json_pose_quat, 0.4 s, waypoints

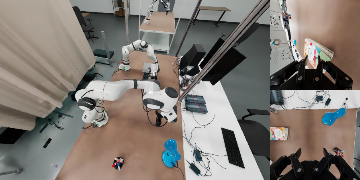R 602 -506 443, 2 -6 -100, -3 -100 6, 88. L 591 73 120, 27 -71 -65, -13 64 -76, 42. Camera 477 -759 1137, -14 57 -81, 97 24 0
{"right": {"position": [0.602, -0.506, 0.443], "rotation": [0.029, 0.999, -0.013, 0.009], "gripper": 0.088}, "left": {"position": [0.591, 0.073, 0.120], "rotation": [0.098, -0.115, 0.900, -0.408], "gripper": 0.042}}

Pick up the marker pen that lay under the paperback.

{"left": {"position": [0.394, -0.006, 0.070], "rotation": [-0.032, -0.186, 0.947, -0.261]}}
